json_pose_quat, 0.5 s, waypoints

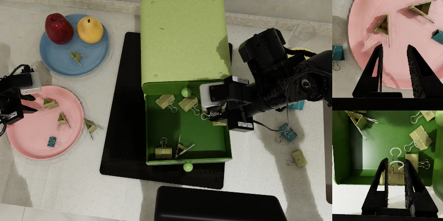R 342 -51 184, -5 51 -86, 99 11 0, 18. L 355 398 76, 13 -30 -95, -92 -39 0, 28. Camera 170 40 760, 28 2 -96, 9 -100 0
{"right": {"position": [0.342, -0.051, 0.184], "rotation": [0.196, -0.645, -0.717, -0.178], "gripper": 0.018}, "left": {"position": [0.355, 0.398, 0.076], "rotation": [0.091, 0.823, -0.544, 0.137], "gripper": 0.028}}

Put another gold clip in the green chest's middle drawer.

{"right": {"position": [0.338, -0.041, 0.178], "rotation": [0.194, -0.640, -0.723, -0.174], "gripper": 0.000}, "left": {"position": [0.360, 0.415, 0.071], "rotation": [0.092, 0.822, -0.544, 0.143]}}
